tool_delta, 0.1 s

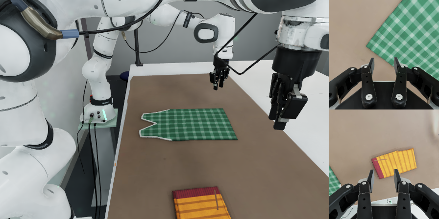R 254 255 402, 0 100 0, -19 0 -98, 40. L 278 432 1007, 2 100 1, -76 2 -65, 46. Camera 595, 0 49 87, 100 0 0

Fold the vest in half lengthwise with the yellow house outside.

R500500500500500500501 L512541508498498480499
